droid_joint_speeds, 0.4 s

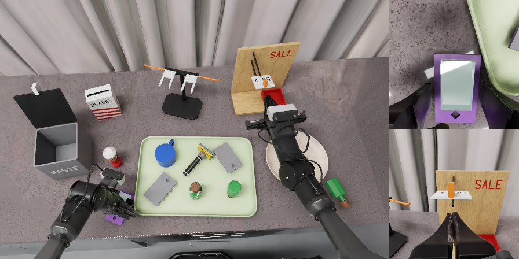R joints 15 75 -49 18 -19 -16, 426 -212 217, 99 13 -8, 13 -99 0, 0. L joints -14 68 -44 -2 63 8, 193 234 18, 10 -4 -99, -40 -92 0, 59. Camera 17 -8 848, 46 0 -89, -3 -100 -2

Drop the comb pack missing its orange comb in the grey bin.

[0.00, 0.00, 0.00, 0.00, 0.00, 0.00, 1.00, -0.01, 0.00, 0.00, 0.00, 0.00, -0.01, 0.73]
